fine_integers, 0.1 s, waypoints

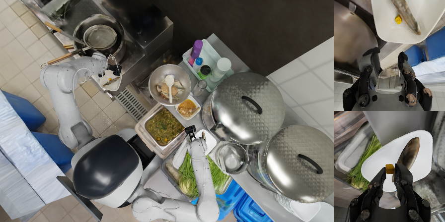R 429 -272 59, 22 -8 -97, 88 -41 23, 17. L 316 534 104, -3 24 -97, -84 -53 -10, 35. Camera 297 -85 1348, 10 9 -99, 70 -72 1
42893,-27174,5915,24848,15869,2115,1725,31610,53415,10400,-25795,14036,2123,3538

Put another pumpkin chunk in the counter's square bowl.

43033,-27318,3915,24852,15850,1922,1064,31615,53455,10311,-25801,14045,2131,3471
